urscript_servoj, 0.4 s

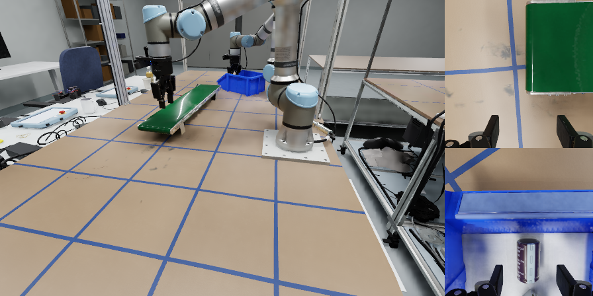R joints 50 -90 130 -131 -90 -8, 395 -525 79, 0 0 -100, -52 -85 0, 60. L joints -66 -95 -108 -67 91 28, 509 462 182, 0 0 -100, -6 -100 0, 64. Camera 128 1239 458, 17 -85 -49, -98 -20 0
servoj([0.8790, -1.5719, 2.2715, -2.2820, -1.5625, -0.1381]) # right
rq_move(79) # right
servoj([-1.1461, -1.6569, -1.8860, -1.1711, 1.5886, 0.4868]) # left
rq_move(69) # left

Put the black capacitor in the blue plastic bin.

servoj([0.8783, -1.6393, 2.2205, -2.1639, -1.5625, -0.1387]) # right
rq_move(80) # right
rq_move(70) # left
